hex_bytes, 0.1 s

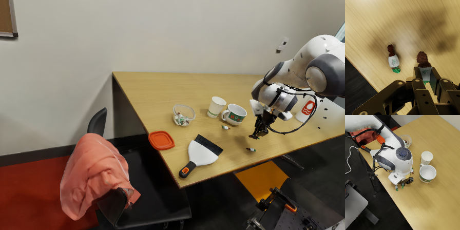R 634 599 853, 1 100 0, 13 0 99, 18. Camera 666, 16 56 81, 96 -28 0

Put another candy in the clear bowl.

94A84D76C80D800664FFC
